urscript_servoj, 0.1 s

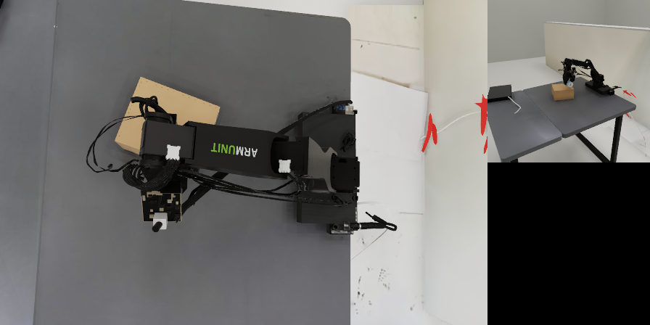R joints 2 36 -51 108 -87, 173 -5 92, -2 1 -100, 100 3 -2, 20. Camera 140 31 416, -14 -11 -98, -99 -3 15
servoj([0.0331, 0.6215, -0.8954, 1.8804, -1.5128])
rq_move(189)

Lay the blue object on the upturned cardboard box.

servoj([0.1722, 0.7051, -0.9512, 1.8438, -1.4060])
rq_move(255)
